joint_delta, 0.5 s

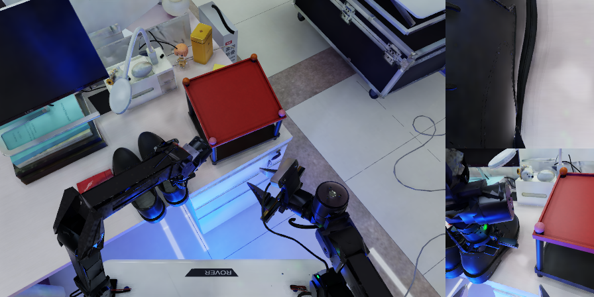R joints 17 44 30 1 -35 -1, 246 -118 240, 59 77 -22, 78 -62 -10, 48. L joints -40 111 83 -55 -22 -66, 329 103 60, 29 21 -94, 48 -88 -5, 6. Camera -13 -40 908, 46 1 -89, 0 -100 -1

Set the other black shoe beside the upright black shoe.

R500500500500500500499 L500501499498500500494
